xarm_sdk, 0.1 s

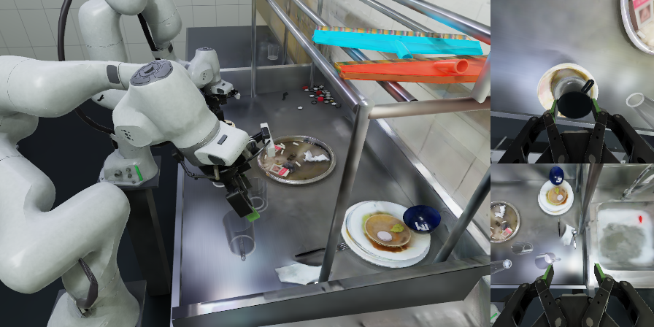R 368 -275 357, 48 2 -88, 2 -100 0, 87. L 336 510 87, 11 -3 -99, 25 -97 5, 72. Camera 284 -774 850, 11 79 -61, 99 -13 1
right.set_servo_cartesian([367.6, -275.5, 357.2, -179.7, -28.9, 1.2])
right.set_gripper_position(848)
left.set_servo_cartesian([335.7, 510.1, 87.0, 176.9, -5.8, 14.6])
left.set_gripper_position(700)

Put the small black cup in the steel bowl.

right.set_servo_cartesian([367.6, -275.6, 357.1, -179.7, -28.9, 1.2])
right.set_gripper_position(845)
left.set_servo_cartesian([331.7, 514.3, 79.7, 177.8, -5.3, 15.3])
left.set_gripper_position(312)
